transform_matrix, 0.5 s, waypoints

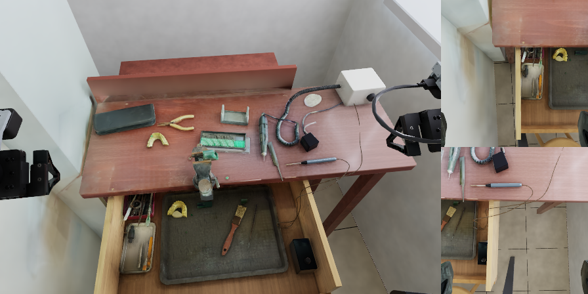R 272 -347 320, 47 2 -88, 2 -100 -2, 98. L 271 348 318, 46 -1 -89, -1 -100 1, 98. Camera -2 50 727, 59 -7 -81, -12 -99 0
right matrix: 0.885 0.020 0.466 0.272 0.009 -1.000 0.025 -0.347 0.466 -0.017 -0.885 0.320; gripper: 0.098
left matrix: 0.887 -0.011 0.462 0.271 -0.007 -1.000 -0.011 0.348 0.462 0.007 -0.887 0.318; gripper: 0.098

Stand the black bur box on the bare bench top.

right matrix: 0.851 0.201 0.486 0.302 0.154 -0.979 0.135 -0.316 0.503 -0.040 -0.864 0.290
